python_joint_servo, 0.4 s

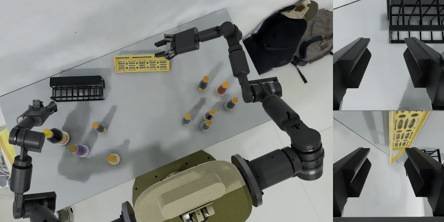R joints -50 84 102 -43 53 81 91, 633 -145 99, 28 78 -56, -93 36 4, 39. L joints -118 -64 119 -105 -30 86 -15, 581 399 122, 47 -17 -87, -34 -94 0, 38. Camera 121 34 1503, 17 -7 -98, -39 -92 0
right.servo_j([-0.866, 1.473, 1.788, -0.752, 0.918, 1.408, 1.593])
right.gripper.move(0.039)
left.servo_j([-2.056, -1.117, 2.084, -1.838, -0.528, 1.499, -0.261])
left.gripper.move(0.038)

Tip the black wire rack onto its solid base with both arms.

right.servo_j([-0.895, 1.491, 1.734, -0.879, 0.873, 1.399, 1.651])
right.gripper.move(0.040)
left.servo_j([-2.049, -1.123, 2.085, -1.814, -0.528, 1.473, -0.249])
left.gripper.move(0.040)
